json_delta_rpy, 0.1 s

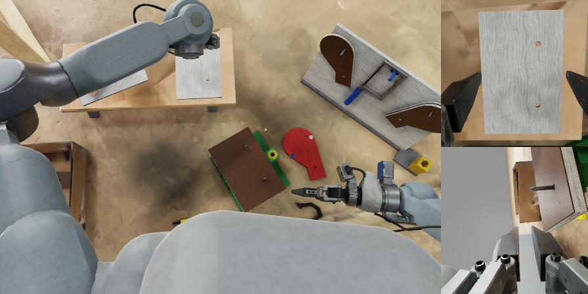R 209 -141 183, -3 99 -10, 1 -10 -99, 14. L 563 157 214, 30 5 -95, 15 -99 0, 82. Camera 103 41 1190, 20 2 -98, 11 -99 0

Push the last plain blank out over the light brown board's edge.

{"right": {"grip": 0.13}, "left": {"position": {"x": 9.7, "y": 1.2, "z": -5.8}, "rotation": {"roll": -0.1, "pitch": 0.1, "yaw": -0.1}, "grip": 0.80}}
